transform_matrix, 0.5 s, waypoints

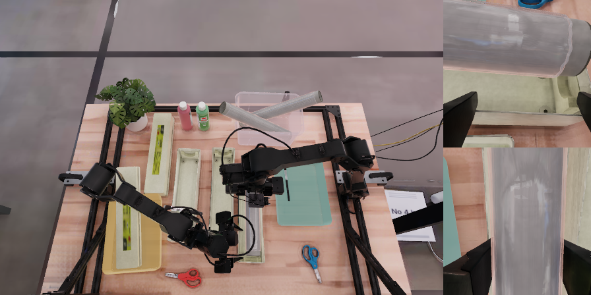R -35 -87 114, -7 0 -100, 2 100 0, 43. L -193 -43 74, -2 -76 -65, -100 2 0, 80. Camera -301 16 1025, 43 0 -90, 0 -100 0
right matrix: -0.997 0.019 -0.074 -0.035 0.019 1.000 -0.001 -0.087 0.074 -0.002 -0.997 0.114; gripper: 0.043
left matrix: -0.010 -1.000 -0.015 -0.193 -0.652 0.018 -0.758 -0.043 0.758 0.002 -0.652 0.074; gripper: 0.080

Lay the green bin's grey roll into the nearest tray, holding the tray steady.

right matrix: -0.995 0.027 -0.101 -0.042 0.026 1.000 0.009 -0.084 0.101 0.006 -0.995 0.079; gripper: 0.000
left matrix: -0.014 -1.000 -0.015 -0.192 -0.669 0.020 -0.743 -0.043 0.743 0.000 -0.669 0.071
